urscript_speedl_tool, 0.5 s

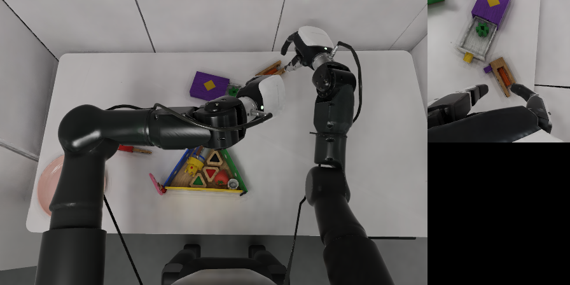R 182 732 489, -39 92 5, -10 -10 99, 34, tips -12 125 171, -9 182 168, -14 119 104, -35 126 109, -55 129 107. L 49 635 304, -46 78 43, 88 34 32, 18, tips 2 130 173, 0 171 169, 10 120 106, 31 124 110, 49 127 105. Camera 849, -3 95 32, 100 3 0

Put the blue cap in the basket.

speedl(in_tool([0.000, 0.000, 0.000, 0.00, 0.00, 0.00]), a=5) # right
rq_move(149) # right
set_thumb([0.000, 0.000, 0.000]) # right
set_index([0.000, 0.000, 0.000]) # right
set_middle([0.000, 0.000, 0.000]) # right
set_ring([0.000, 0.000, 0.000]) # right
set_little([0.000, 0.000, 0.000]) # right
speedl(in_tool([-0.055, 0.051, 0.067, -0.09, -0.42, -0.49]), a=5) # left
rq_move(255) # left
set_thumb([0.000, 0.000, 0.000]) # left
set_index([0.000, 0.000, 0.000]) # left
set_middle([0.000, 0.000, 0.000]) # left
set_ring([0.000, 0.000, 0.000]) # left
set_little([0.000, 0.000, 0.000]) # left
